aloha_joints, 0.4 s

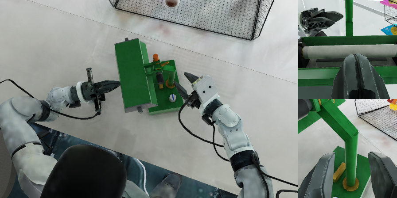R joints -66 -73 75 1 82 -10 26, 359 -76 165, 50 83 -25, 86 -52 0, 35. L joints -67 62 -124 11 73 79 43, 301 97 127, 49 -85 17, 86 50 2, 0. Camera 83 -81 889, 26 10 -96, 33 -95 -1
[-1.168, 1.088, -2.164, 0.194, 1.277, 1.372, 0.750, 0.00, -1.148, -1.283, 1.301, 0.015, 1.424, -0.182, 0.461, 0.43]

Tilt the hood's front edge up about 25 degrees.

[-1.164, 1.087, -2.162, 0.189, 1.274, 1.372, 0.754, 0.00, -1.154, -1.248, 1.303, 0.035, 1.415, -0.177, 0.443, 0.43]
